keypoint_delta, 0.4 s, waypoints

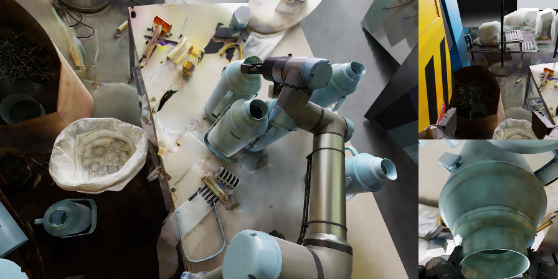R 344 655 524, -18 79 59, -96 -1 -28, 73. L -236 305 -50, -27 55 79, 96 10 26, 87. Camera 1579, 26 91 32, 96 -27 0

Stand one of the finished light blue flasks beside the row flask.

R500503499514499505487499497
